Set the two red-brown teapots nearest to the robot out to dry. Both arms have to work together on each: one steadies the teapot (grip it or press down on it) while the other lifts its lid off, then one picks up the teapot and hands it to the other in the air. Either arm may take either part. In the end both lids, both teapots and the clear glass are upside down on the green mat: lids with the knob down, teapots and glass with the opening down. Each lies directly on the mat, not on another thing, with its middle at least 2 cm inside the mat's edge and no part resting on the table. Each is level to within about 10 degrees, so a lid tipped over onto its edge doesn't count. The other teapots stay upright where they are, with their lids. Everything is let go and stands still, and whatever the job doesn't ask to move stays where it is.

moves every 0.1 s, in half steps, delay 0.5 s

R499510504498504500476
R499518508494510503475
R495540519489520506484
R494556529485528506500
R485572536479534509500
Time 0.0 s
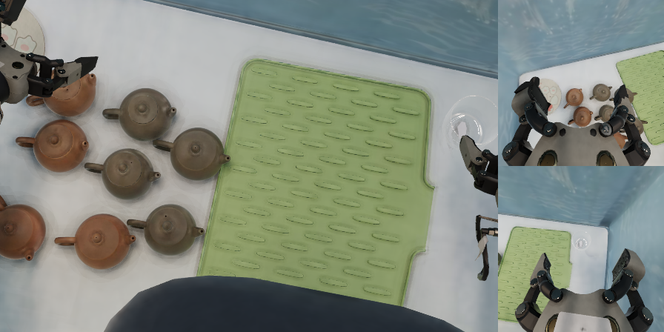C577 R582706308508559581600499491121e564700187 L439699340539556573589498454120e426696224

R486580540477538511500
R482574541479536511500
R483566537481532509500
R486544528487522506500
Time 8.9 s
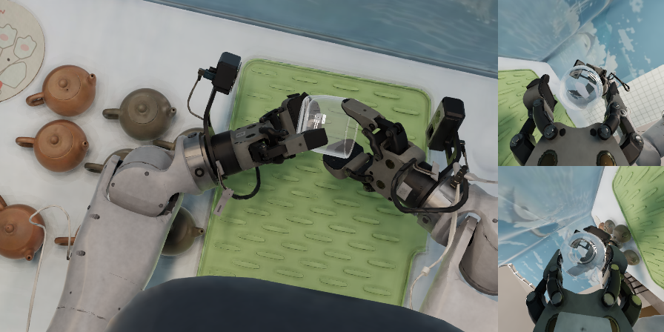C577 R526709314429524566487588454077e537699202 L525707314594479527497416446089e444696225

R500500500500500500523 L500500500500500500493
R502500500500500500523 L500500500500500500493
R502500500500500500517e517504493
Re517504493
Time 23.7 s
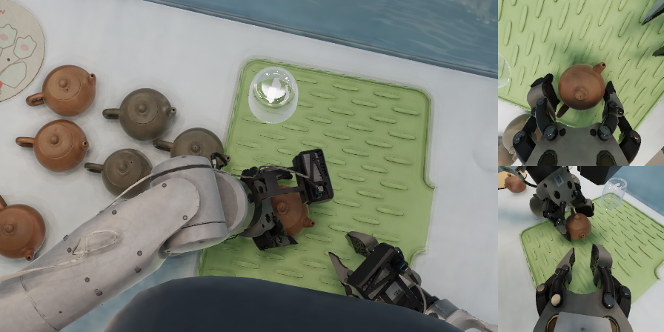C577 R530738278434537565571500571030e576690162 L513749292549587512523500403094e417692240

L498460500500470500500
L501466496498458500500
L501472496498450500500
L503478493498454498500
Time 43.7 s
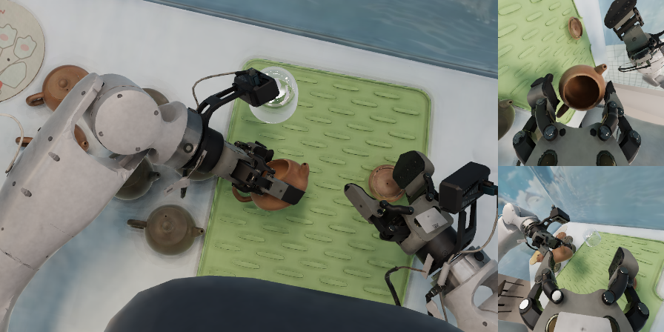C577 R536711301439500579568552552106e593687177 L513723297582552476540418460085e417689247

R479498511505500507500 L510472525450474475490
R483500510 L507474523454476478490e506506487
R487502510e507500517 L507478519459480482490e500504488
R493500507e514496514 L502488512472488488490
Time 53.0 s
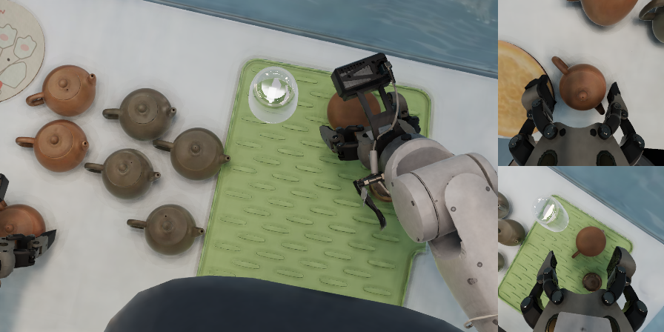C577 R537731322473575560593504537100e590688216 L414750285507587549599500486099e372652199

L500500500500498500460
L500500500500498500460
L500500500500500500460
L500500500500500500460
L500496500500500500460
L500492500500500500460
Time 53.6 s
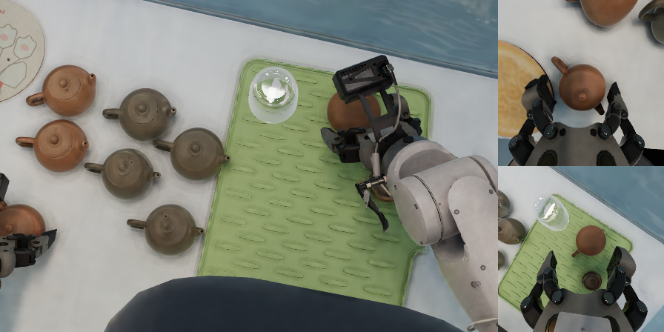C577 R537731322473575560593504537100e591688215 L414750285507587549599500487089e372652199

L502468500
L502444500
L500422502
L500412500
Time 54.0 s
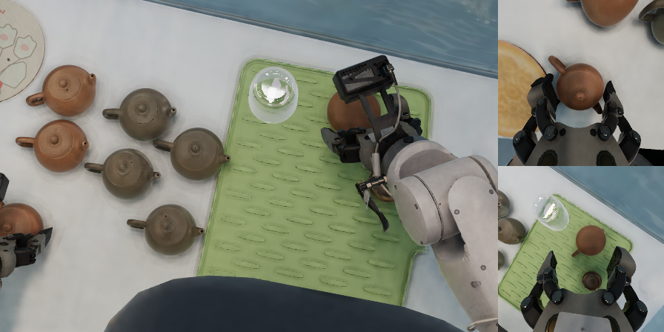C577 R537731322473575560593504537100e591688215 L414750285506587549599500487084e372652199

L500430500
L500452500e505484477
L500478498e506498483
L500490502
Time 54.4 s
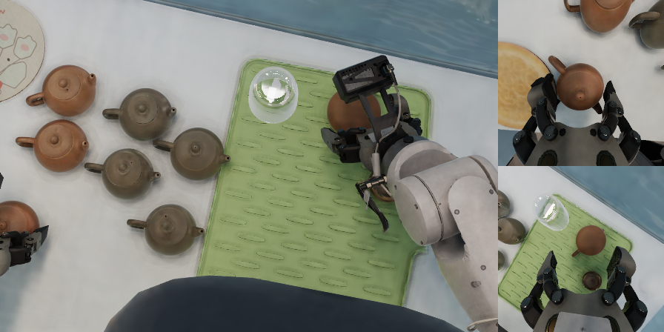C577 R537731322473575560593504537100e591688215 L414741285506587549599500487084e371648197

hold
hold
hold
R499500494502500500460 L515498506
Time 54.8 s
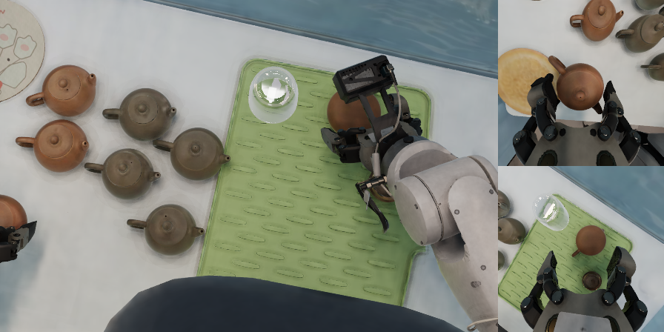C577 R537731322473575560593504537100e591688215 L414731285506587549599500487084e371643194

R498500488502500500460 L528498510500502500490
R499500476504498501460 L561494528502508500490
R497498468507496503460 L580494539502512500490
R495498452509494505472 L606492549502516498490
R493496440511494505486 L617492554502514498490
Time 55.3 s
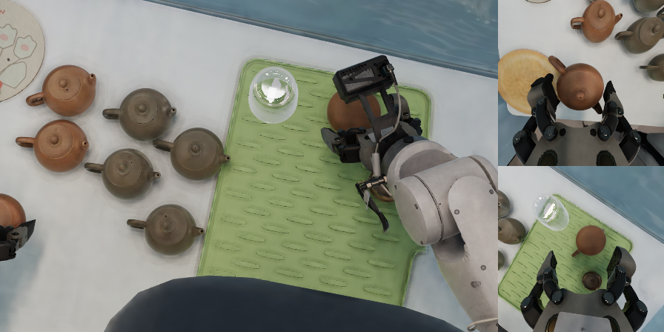C577 R537731322473575560593504537088e591688214 L415731285506587549599500488084e371644196

R491498426513492506500 L624492547502514500490e536592596
R493498420515492506500 L627490538504514499490e557604575
R494500416513490504500 L634494519503510495490
R492500414513490504500 L632496505502510498490
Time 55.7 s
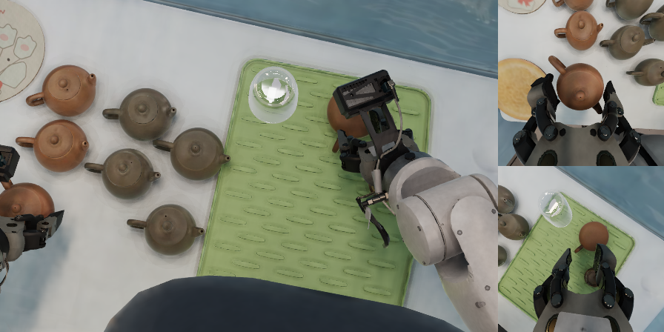C577 R536730316469571563592505539031e594687207 L429731291509587548598500482084e371651208

R492500414513490506500e527466419 L636498493500510498490
R491502412513490506500e525460424 L636498491502510498490e605588529
R492500414513492506500 L635500487502510498490e615584514
R489500413511492506500 L635502483499506496490
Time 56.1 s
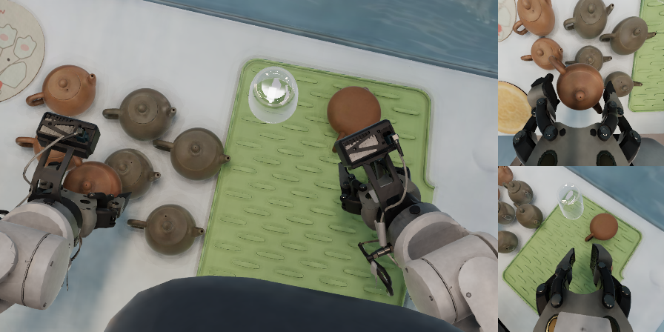C577 R534728302462563568589504545029e600684193 L453730297512587548597501475084e379668225

R490500415511490506500 L630508487500506498490
R492502414513490504500 L626514488500508498490e619546495
R493512424510492503500 L608536493500506500490e611540468
R492520430509492505500 L592558491
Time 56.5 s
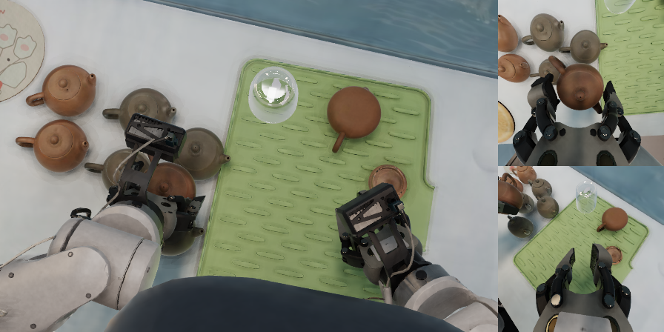C577 R532726287455552573586503551029e606676179 L479730295515587547595501468084e397683233

R492526445507494503500 L560570493
R496532456504496501500 L540570496e549512461
R496530472 L518556499e534508457
R497530482 L505544493
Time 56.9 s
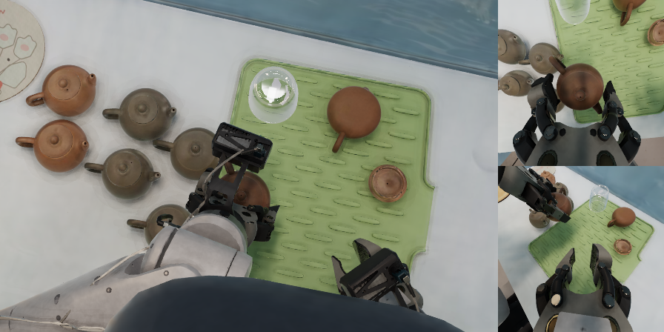C577 R530725272449542575583501556029e611667171 L503733293518586547593500464084e418693234

R497522492 L498522500
R497518496 L498512500
R500510500 L500504500e506502483
Le506502483
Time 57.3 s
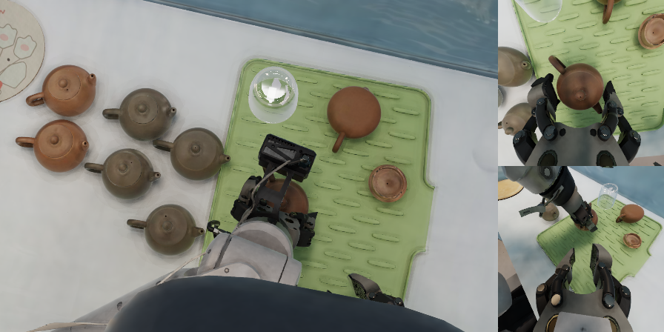C577 R529730263446538575581500559029e611664168 L513746293518587546593500464084e430696229

hold
hold
hold
hold
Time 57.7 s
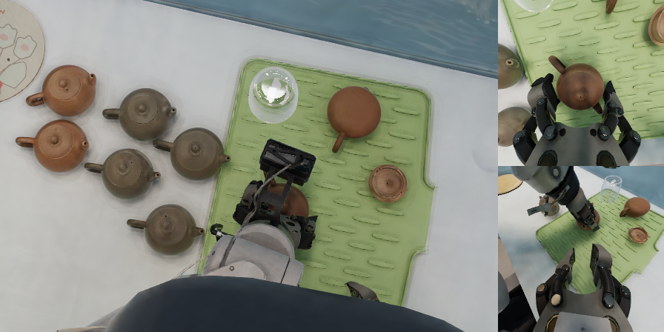C577 R529733262446538575581500559029e610666167 L512749293518587546593500464084e431697226

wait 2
L500500500500502500515
L500500500500502500515
L500496500500500500513
L498490500
L498474500500504500500e501500492
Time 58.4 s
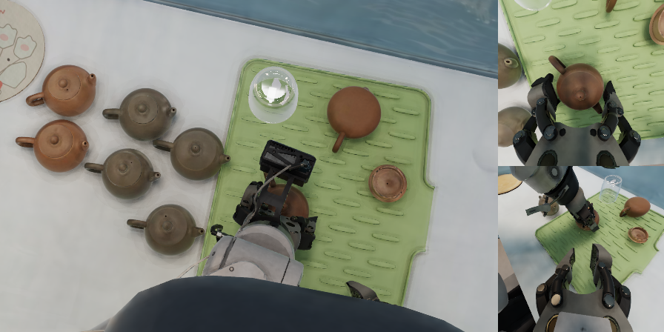C577 R529733262446538575581500559029e610666167 L512749293518587546593500464084e432697224

L500462502500510500500e497500496
R493504509 L502454500500522498500
R486508516 L502450500500534498500
R478514529 L497456507502538500500
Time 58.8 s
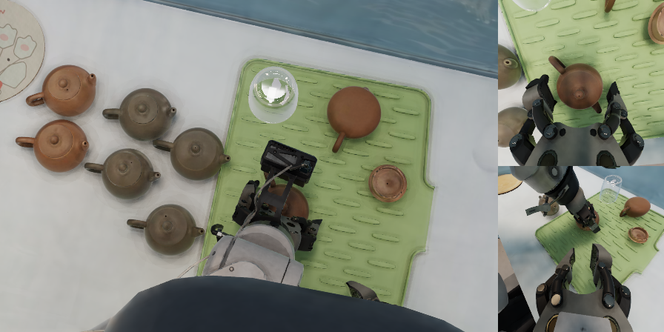C577 R529733262446538575581500559029e610666167 L513749292518587546593500464097e432697224

R471518540 L499464508502540500500
R473516540 L497476507502530500500
R479512533 L495484507502520500500
R488506518 L496492503500510500500
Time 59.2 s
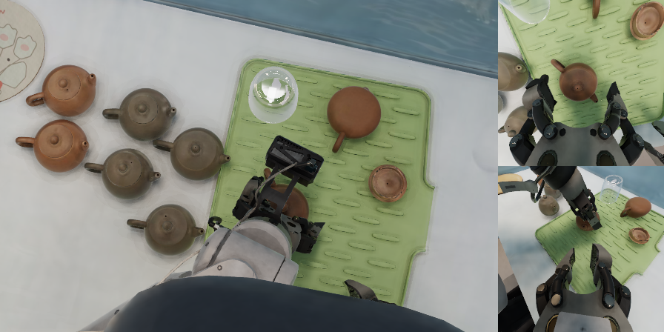C577 R527734264445538575581500559029e608669168 L513741291526587541586499449097e430696226

R495502507 L497496505
hold
hold
hold
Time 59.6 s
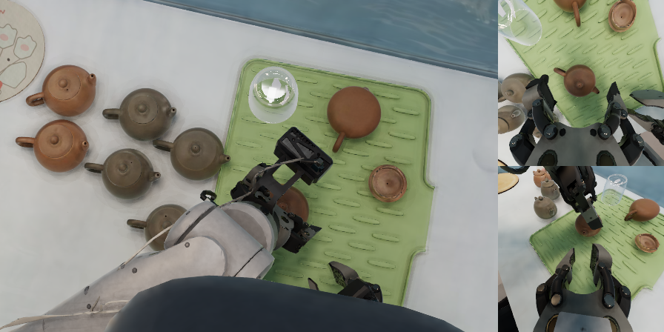C577 R522738270445538575581500559029e603675170 L513736292535587535572499431097e424695231

hold
L500498502502500502460
R500500502 L500498500500500500460
R495506511 L500500500500500500460
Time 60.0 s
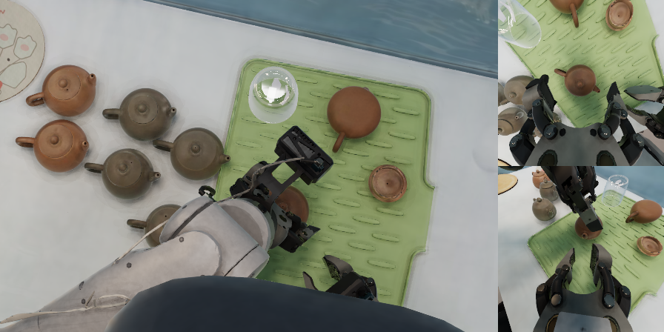C577 R522738271445538575581500559029e602677170 L513735292535587535571499430097e423695232

R490512518 L498502502500500500460
R484516527 L498506502500500500468
R479518533 L498508502500500500482
R479518535 L498514502500500500495e491496509
R479516535 L498516500e491496509
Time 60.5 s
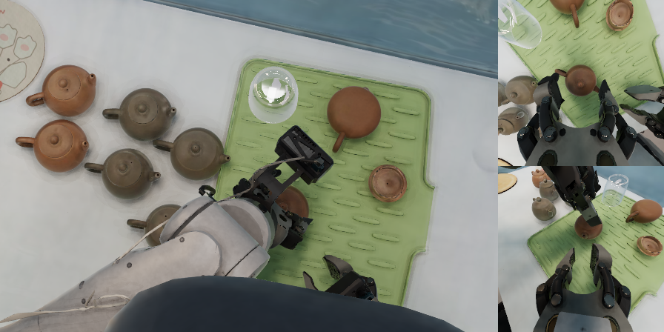C577 R522738272445538575581500559029e601678171 L513735292535587535571499430055e423695232

R482512527 L496514501
R485506520 L500512500
R492504511 L500510500
R495502507 L500508498
